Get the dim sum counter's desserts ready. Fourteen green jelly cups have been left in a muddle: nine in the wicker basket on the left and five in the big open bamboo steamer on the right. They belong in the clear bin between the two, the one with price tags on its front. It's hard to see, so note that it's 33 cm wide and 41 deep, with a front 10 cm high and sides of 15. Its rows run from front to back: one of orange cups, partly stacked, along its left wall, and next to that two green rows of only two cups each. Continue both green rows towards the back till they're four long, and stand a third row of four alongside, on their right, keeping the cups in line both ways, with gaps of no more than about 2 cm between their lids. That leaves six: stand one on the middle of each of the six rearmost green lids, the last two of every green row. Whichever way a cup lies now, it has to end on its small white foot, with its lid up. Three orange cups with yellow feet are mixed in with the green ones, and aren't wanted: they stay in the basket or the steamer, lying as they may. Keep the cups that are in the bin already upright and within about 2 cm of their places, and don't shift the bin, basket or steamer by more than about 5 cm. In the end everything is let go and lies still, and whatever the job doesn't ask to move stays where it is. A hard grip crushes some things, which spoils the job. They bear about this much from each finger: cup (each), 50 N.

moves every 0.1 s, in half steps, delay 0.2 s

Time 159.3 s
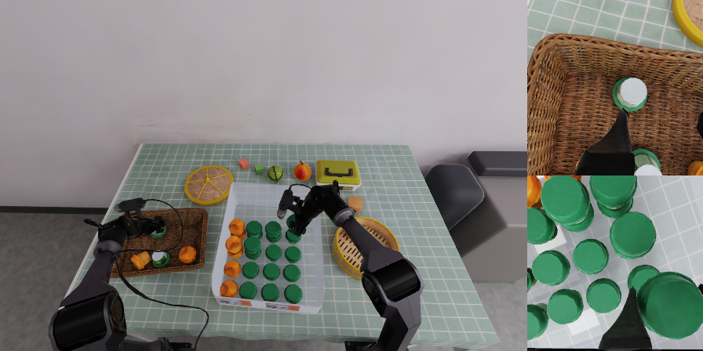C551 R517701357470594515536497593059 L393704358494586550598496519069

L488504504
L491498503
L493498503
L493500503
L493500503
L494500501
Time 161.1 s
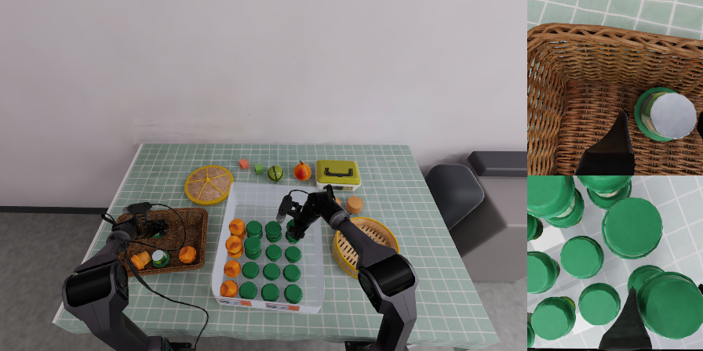C551 R518710358472595515539497592059 L387721365489588547598502518069

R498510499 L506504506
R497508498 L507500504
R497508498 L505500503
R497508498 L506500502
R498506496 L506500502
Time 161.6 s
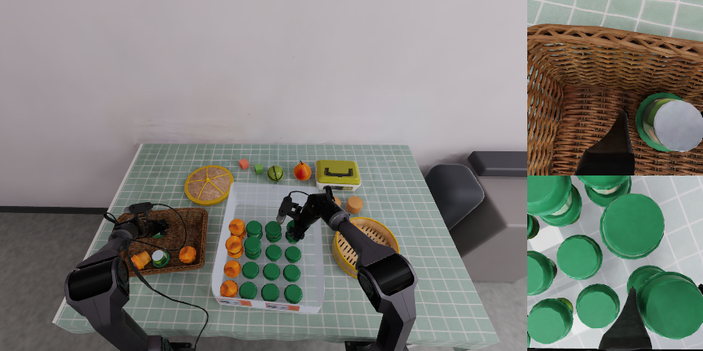C551 R518712358473595515539496592059 L387723366489587548598502518069

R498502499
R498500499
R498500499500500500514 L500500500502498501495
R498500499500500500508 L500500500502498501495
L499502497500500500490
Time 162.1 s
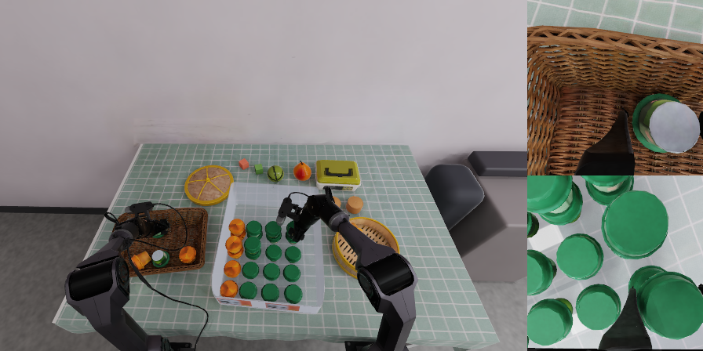C551 R518713358472595515538496592061 L388723367490587548598502518069

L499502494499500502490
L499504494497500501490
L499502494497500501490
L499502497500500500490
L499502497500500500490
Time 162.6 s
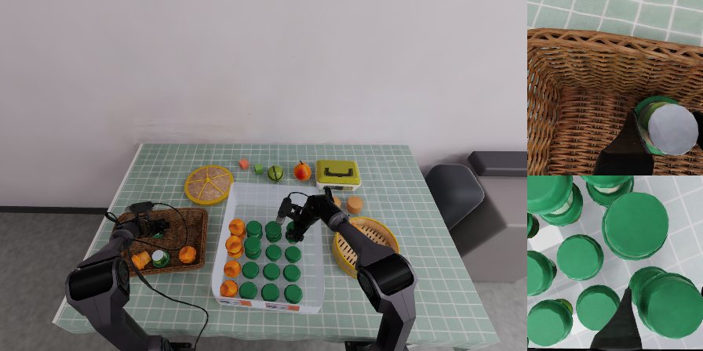C551 R517713358472595515538496592067 L388722367489587549598502518053

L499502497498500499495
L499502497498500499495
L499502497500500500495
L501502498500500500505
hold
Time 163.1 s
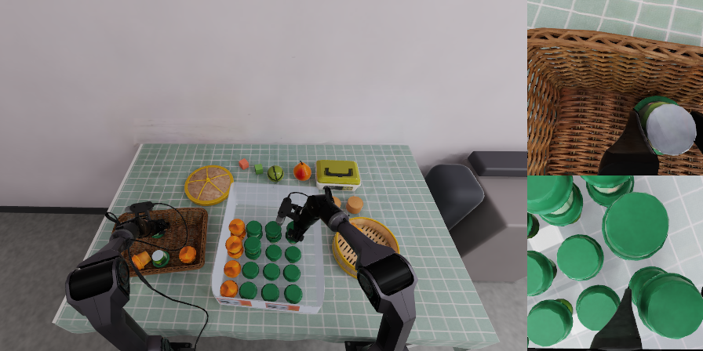C551 R517713358472595515538496592067 L388722367489587549598502518050

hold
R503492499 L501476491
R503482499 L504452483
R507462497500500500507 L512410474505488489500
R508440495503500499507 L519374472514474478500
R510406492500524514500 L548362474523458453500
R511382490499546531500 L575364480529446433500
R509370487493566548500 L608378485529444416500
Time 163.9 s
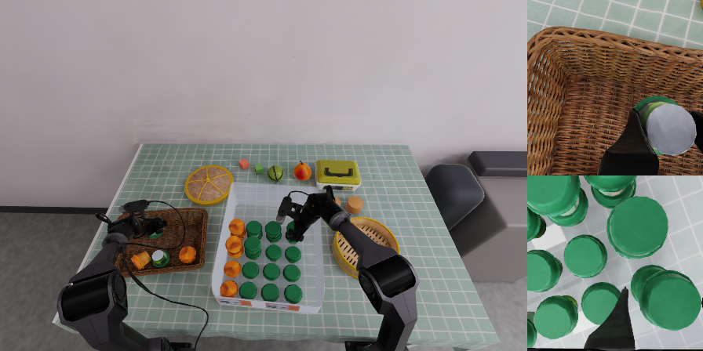C551 R517709356472595514539498592073 L391710362492586550597495525050

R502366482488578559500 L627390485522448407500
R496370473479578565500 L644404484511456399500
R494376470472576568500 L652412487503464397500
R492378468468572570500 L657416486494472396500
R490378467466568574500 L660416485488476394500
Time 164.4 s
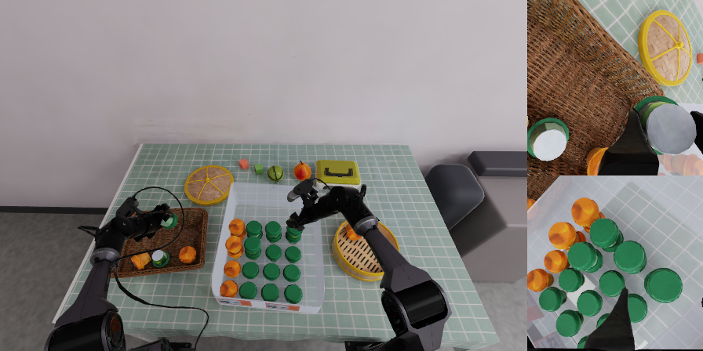C551 R517684353451583527574522564073 L412689358517576562563443552050

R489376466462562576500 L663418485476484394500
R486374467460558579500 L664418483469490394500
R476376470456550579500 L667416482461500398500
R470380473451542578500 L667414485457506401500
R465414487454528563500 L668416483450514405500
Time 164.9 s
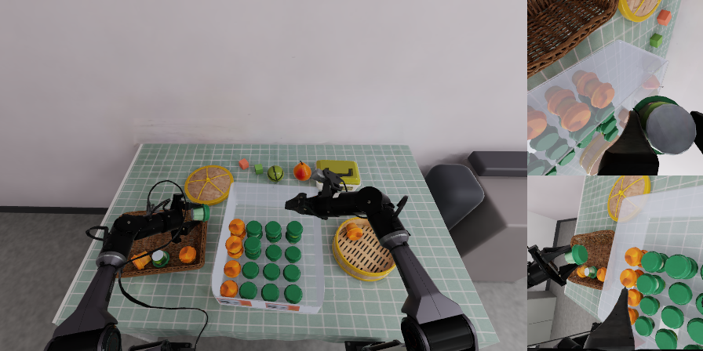C551 R515662348432563537572566520073 L440677355552561560510426567050

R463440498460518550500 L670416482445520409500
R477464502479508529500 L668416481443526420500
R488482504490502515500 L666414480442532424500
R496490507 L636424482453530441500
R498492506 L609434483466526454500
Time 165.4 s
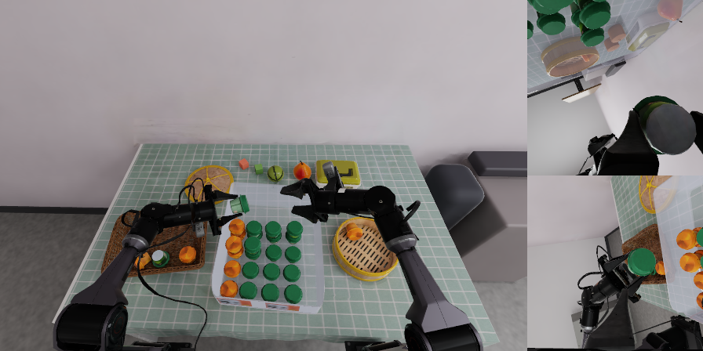C551 R508647345418544536540590482073 L477663352588532535477463590050

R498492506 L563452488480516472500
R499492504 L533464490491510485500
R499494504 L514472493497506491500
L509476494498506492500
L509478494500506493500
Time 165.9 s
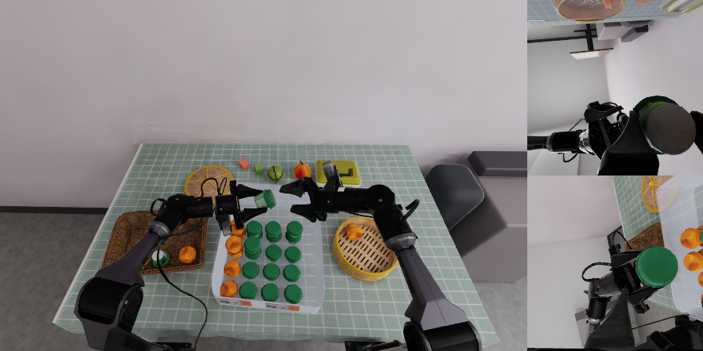C551 R508646345417542536538591481073 L493657351596518521481486597050

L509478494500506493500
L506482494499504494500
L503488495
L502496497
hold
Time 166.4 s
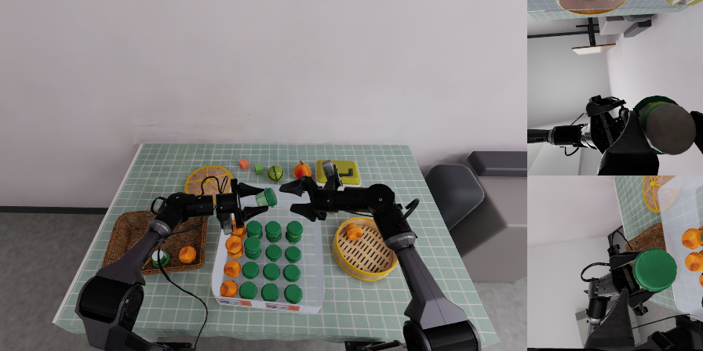C551 R507645345417542536538591482073 L494654351597515519483487598050

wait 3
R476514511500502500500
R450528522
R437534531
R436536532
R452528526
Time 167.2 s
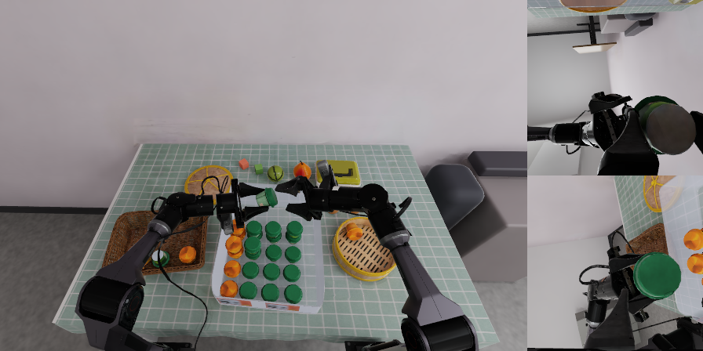C551 R503648347417542536538591482073 L494654350597515519483488598050

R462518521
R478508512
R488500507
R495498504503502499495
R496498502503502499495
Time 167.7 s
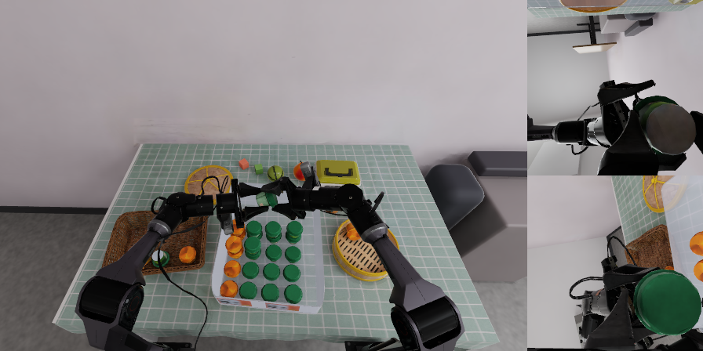C551 R495653351417543536538590481073 L494654350597515519483488598050

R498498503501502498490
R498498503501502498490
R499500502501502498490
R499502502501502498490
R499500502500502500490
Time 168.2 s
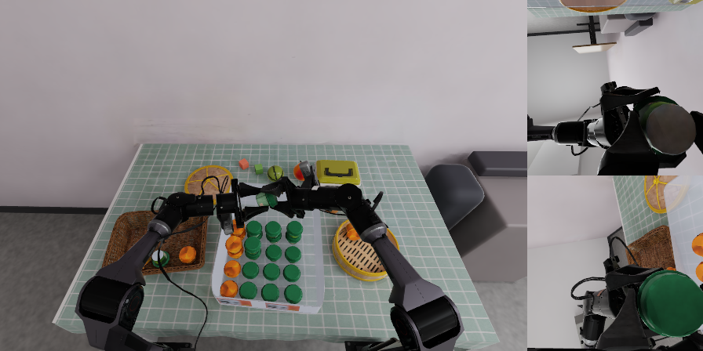C551 R495653351417542536538591481060 L494654350597515519483488598050

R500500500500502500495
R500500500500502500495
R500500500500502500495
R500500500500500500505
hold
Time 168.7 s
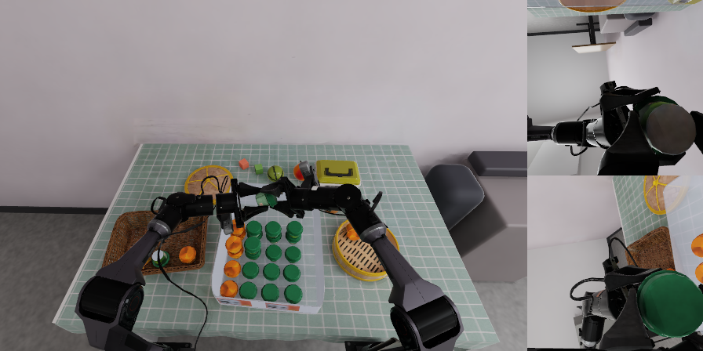C551 R494653352417543537538590481059 L494654351597515519483488598050

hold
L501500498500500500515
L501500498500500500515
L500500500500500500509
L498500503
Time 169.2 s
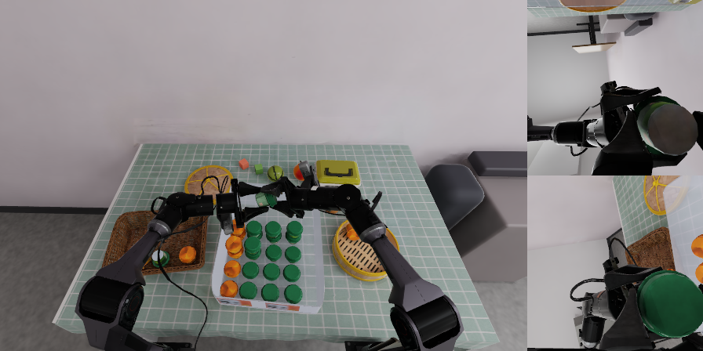C551 R494653352418543537538590481059 L495654350597515518483488598059

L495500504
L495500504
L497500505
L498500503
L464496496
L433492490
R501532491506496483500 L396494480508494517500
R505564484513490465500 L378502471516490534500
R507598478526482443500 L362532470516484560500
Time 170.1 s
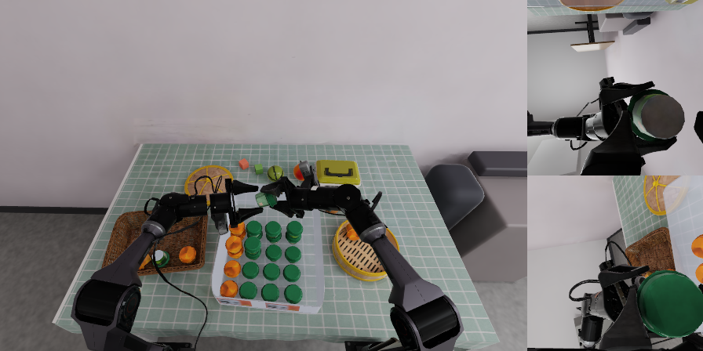C551 R494653352418543537539590481059 L488652350597514520482487597064

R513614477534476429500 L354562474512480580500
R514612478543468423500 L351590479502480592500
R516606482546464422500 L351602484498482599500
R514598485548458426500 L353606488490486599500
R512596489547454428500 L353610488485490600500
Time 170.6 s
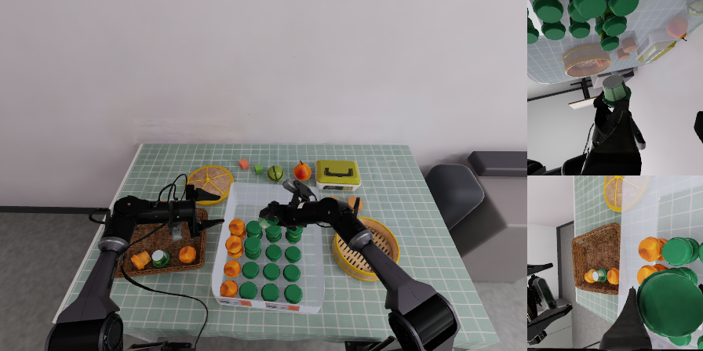C551 R495675346435568533574567506059 L459660345579552533481469593064

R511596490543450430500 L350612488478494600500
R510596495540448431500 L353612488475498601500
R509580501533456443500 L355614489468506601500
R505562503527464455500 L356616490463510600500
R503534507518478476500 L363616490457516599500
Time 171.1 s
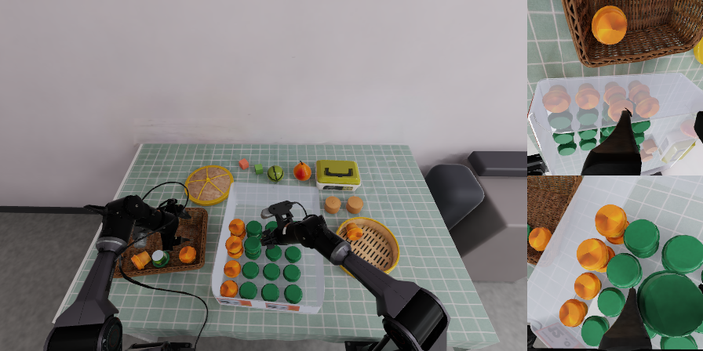C551 R498694341461585536586519548059 L431682342526593526499474596064

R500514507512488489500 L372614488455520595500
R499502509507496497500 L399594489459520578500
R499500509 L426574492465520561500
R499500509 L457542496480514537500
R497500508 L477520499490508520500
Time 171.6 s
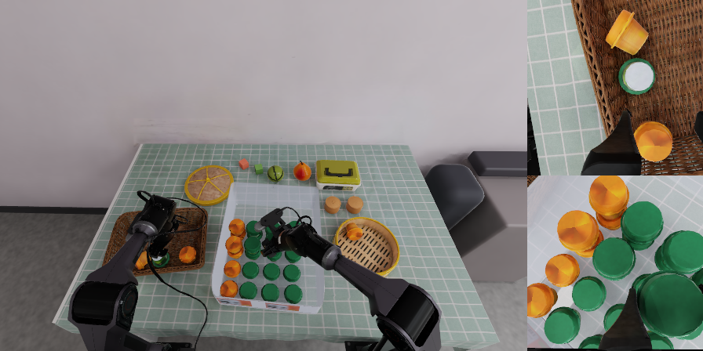C551 R499700341468587538580503560059 L408704339469595499519507598064

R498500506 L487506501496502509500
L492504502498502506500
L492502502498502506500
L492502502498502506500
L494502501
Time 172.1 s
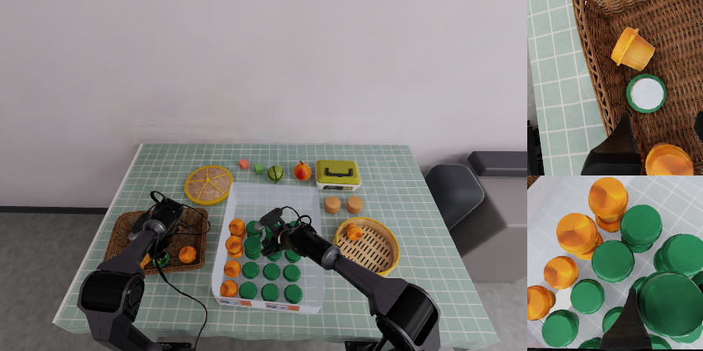C551 R498700342468586540580502560059 L405707339460591495522515596064

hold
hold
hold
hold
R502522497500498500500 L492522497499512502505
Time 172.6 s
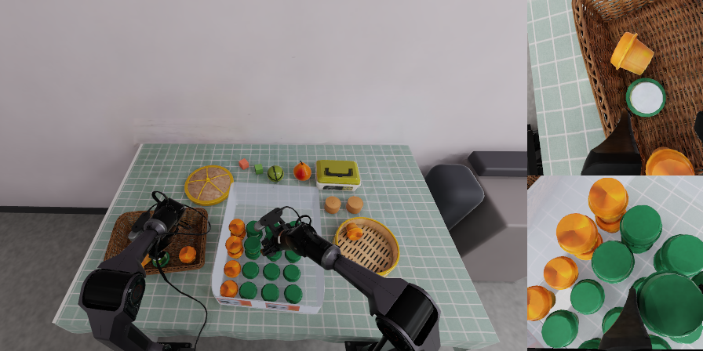C551 R498700342468586540580502560059 L404707339458590495522516596064

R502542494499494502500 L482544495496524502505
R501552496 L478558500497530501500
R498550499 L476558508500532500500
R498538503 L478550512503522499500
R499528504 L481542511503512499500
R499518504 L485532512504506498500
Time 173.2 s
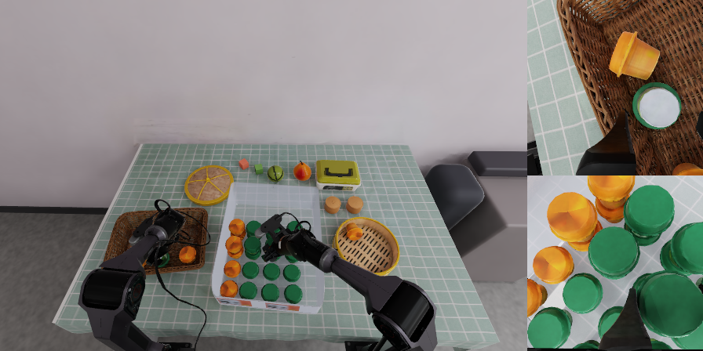C551 R499709341467586538577501564059 L400716337456590497535520592068

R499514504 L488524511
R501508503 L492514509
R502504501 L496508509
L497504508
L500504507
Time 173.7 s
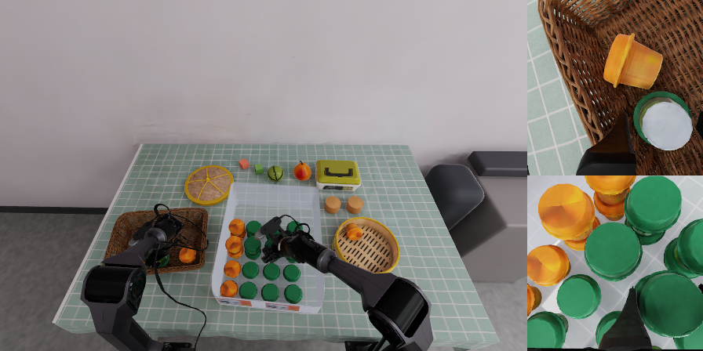C551 R498712341467586539577501564059 L398722337455590499538520590068

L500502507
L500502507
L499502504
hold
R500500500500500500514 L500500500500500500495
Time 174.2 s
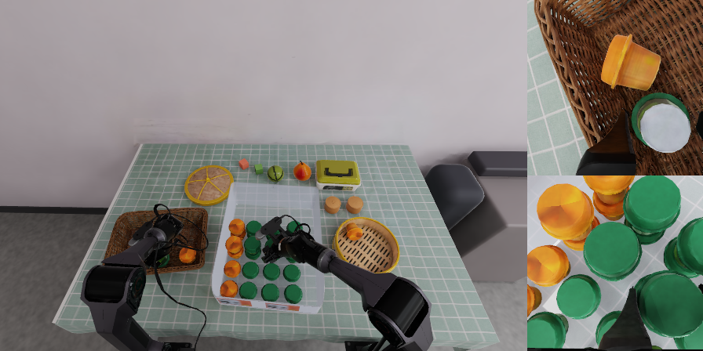C551 R498712341467586539578502563059 L398722338456590500538519590068

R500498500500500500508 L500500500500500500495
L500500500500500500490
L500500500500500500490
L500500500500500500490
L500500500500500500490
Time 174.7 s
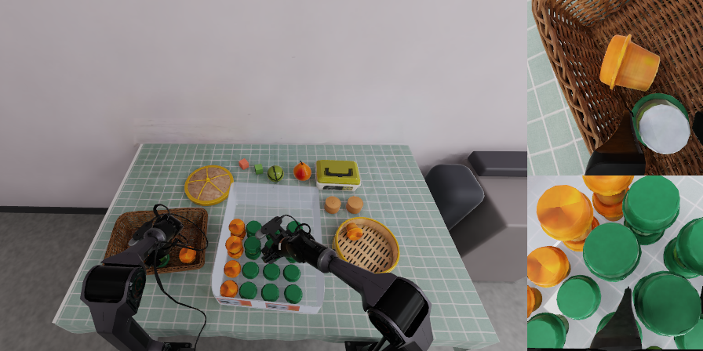C551 R498712341467586539578502563067 L398722338456590500539518590059

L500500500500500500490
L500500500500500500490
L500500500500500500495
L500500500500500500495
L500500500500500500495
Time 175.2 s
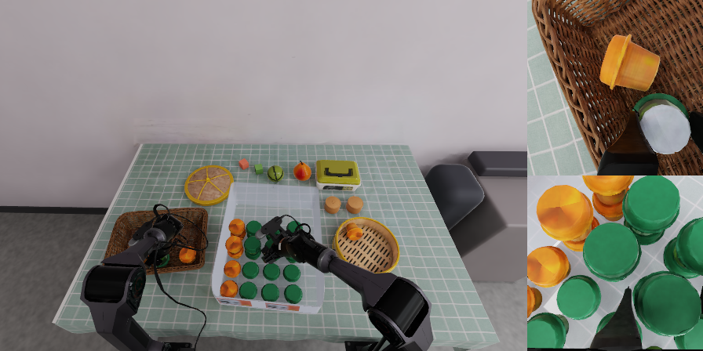C551 R498712341467586539578502563067 L398722338456590500539519590051

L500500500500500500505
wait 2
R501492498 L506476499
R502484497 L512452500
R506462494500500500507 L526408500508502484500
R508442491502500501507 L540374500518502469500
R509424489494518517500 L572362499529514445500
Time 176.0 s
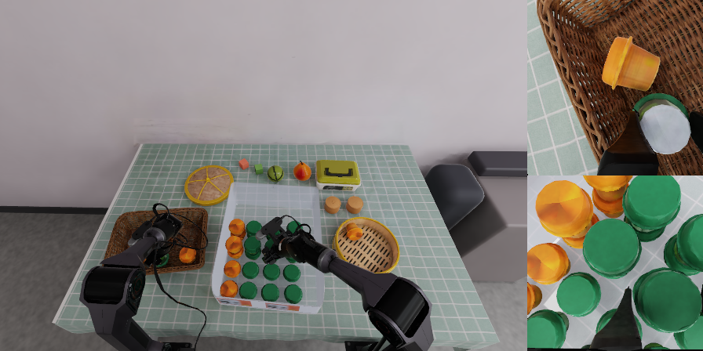C551 R499712340467587537578502563068 L398719338457590500538518591051

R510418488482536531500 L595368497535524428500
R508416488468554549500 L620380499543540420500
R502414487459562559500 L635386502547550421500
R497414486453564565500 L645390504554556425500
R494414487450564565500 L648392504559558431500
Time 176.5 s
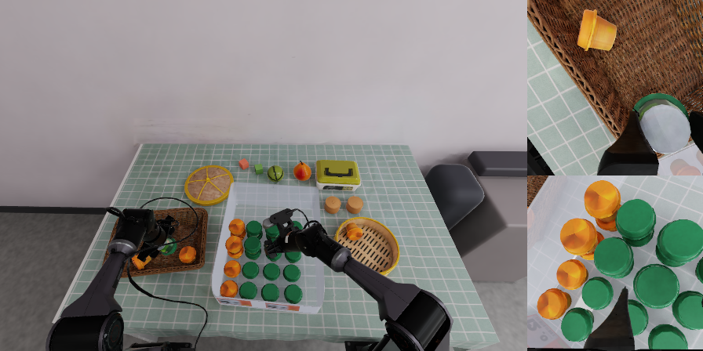C551 R501698339460585536586521546073 L413695338498597523548481585051

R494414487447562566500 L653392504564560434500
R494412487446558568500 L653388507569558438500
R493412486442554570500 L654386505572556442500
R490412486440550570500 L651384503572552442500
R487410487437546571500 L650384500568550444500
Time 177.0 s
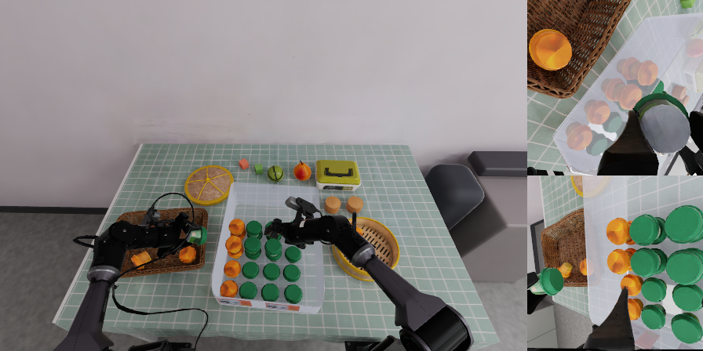C551 R501682337440574530575565490073 L443677338554571544553430548051

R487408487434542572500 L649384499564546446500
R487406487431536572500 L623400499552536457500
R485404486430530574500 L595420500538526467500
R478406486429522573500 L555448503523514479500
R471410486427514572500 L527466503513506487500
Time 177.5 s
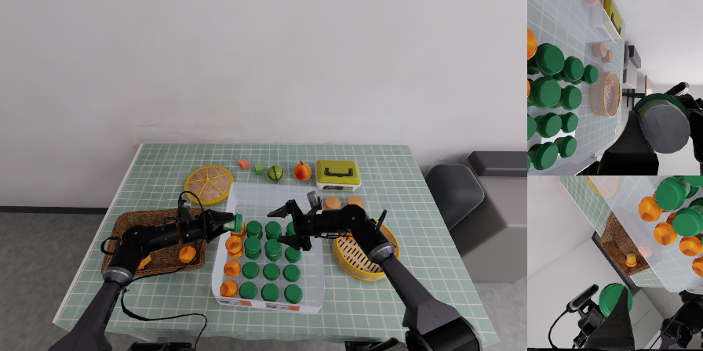C551 R499667336421555526533575443073 L470660337586532541534406502051

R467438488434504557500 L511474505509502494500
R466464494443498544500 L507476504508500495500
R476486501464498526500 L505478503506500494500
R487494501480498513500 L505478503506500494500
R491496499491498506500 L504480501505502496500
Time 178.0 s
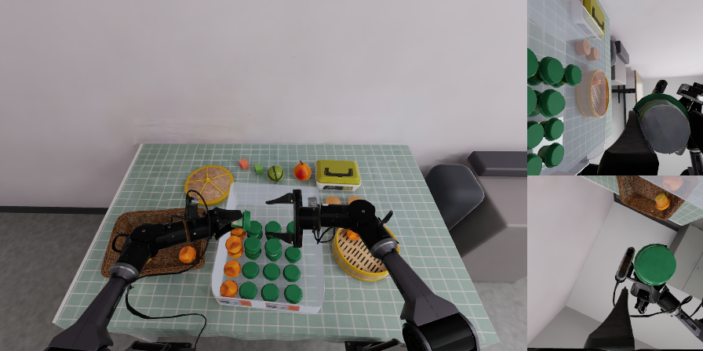C551 R494652334405526517496545411073 L476656338589523539527404494051

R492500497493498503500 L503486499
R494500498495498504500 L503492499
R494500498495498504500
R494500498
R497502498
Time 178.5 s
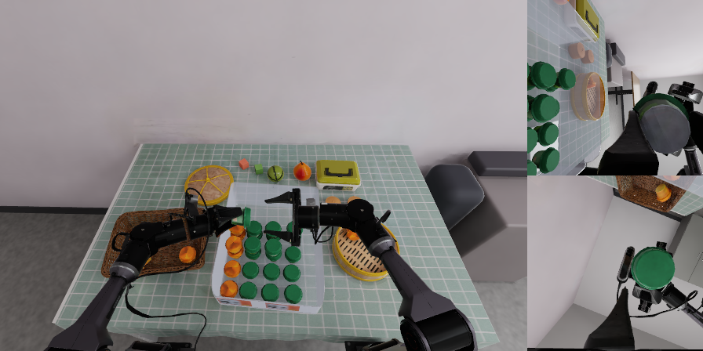C551 R493651335404523517494541409073 L476654338590521539526404492051

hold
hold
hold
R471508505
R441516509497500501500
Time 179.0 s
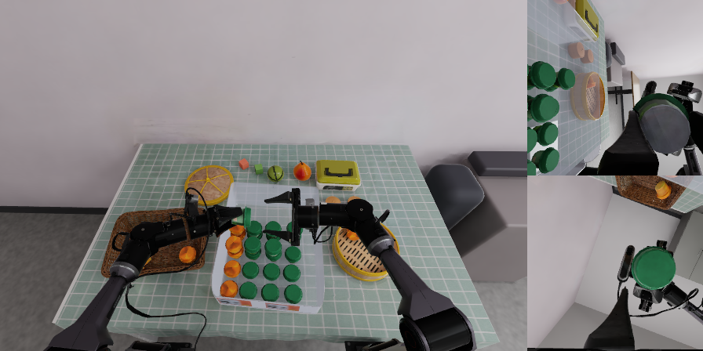C551 R493651335404523516494540408073 L476654338590520539526404492051

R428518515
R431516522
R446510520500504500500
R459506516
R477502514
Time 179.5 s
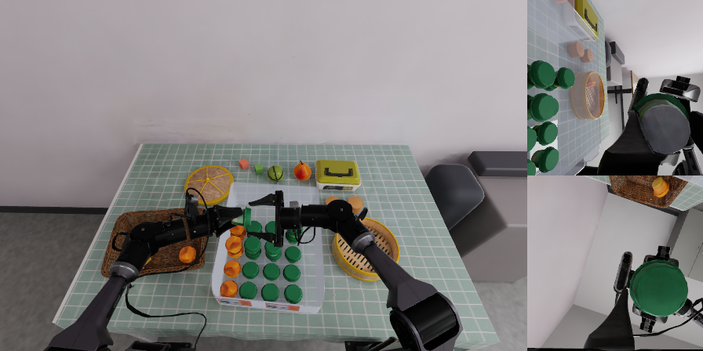C551 R481655335404523513496536407073 L476654338590520539525404492051

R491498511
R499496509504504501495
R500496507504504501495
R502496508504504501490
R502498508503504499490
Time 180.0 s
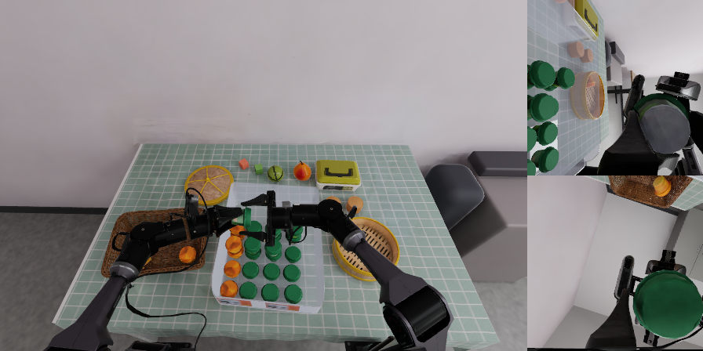C551 R477656336404523513496536407070 L476654338590520539525404492051

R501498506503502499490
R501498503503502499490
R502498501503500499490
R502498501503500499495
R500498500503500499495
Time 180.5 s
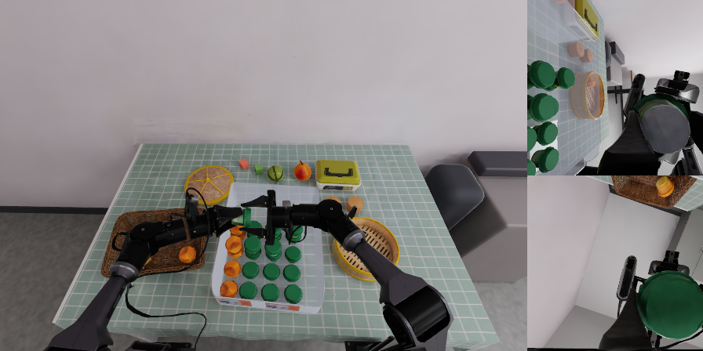C551 R477656337404523514495536407059 L476654338590520539525404492051

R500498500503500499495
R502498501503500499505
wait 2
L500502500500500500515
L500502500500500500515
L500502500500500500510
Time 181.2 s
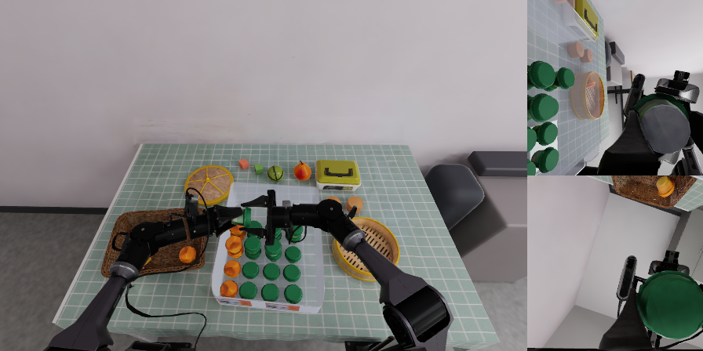C551 R477656337404523515495537407059 L476653338590520539525404492053

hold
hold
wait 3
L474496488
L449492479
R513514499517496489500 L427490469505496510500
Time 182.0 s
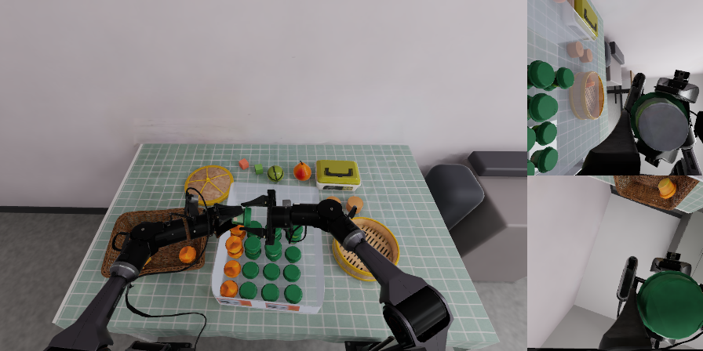C551 R477656337404523515495538408059 L476653338590520538525403492065

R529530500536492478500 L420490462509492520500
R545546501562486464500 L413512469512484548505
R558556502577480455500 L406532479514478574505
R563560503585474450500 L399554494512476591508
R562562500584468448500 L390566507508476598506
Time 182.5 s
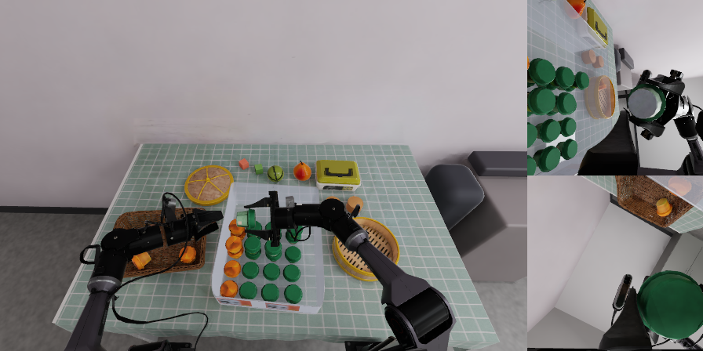C551 R481660337406531516505556418059 L462652333585530544539408488068

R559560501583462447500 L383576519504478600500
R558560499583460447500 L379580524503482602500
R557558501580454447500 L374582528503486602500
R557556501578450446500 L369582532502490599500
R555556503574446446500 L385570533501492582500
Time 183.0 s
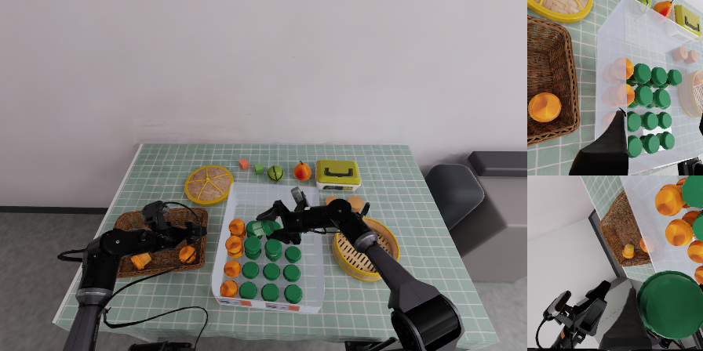C551 R492671338417553518545583466059 L442667332545575549588454491074

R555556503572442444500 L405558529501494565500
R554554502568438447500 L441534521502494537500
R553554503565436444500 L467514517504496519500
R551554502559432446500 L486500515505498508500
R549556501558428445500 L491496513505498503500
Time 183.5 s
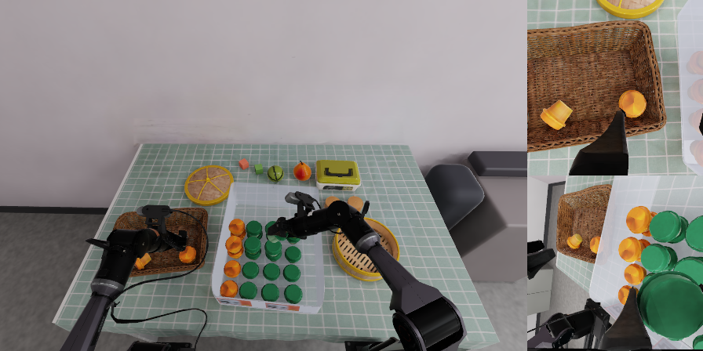C551 R502681338432571517573562529059 L424680335505588547600498493074

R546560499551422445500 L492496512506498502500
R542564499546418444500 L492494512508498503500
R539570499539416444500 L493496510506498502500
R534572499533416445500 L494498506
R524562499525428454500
